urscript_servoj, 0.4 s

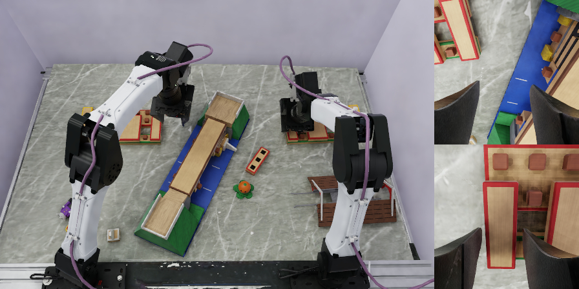R joints 4 116 77 -24 1 2, 452 -270 29, 48 2 -88, 4 -100 0, 46. L joints -28 127 120 -69 -5 -18, 419 98 125, 28 -6 -96, -15 -99 1, 57. Camera -189 9 974, 52 -4 -85, -2 -100 3
servoj([0.0764, 2.0332, 1.3449, -0.4129, 0.0172, 0.0364]) # right
rq_move(121) # right
servoj([-0.4969, 2.2145, 2.0882, -1.2054, -0.0791, -0.3109]) # left
rq_move(89) # left

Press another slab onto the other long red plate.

servoj([0.0753, 1.9893, 1.3570, -0.4637, 0.0171, 0.0357]) # right
rq_move(119) # right
servoj([-0.6406, 2.1705, 2.1262, -1.1997, -0.1181, -0.3395]) # left
rq_move(87) # left
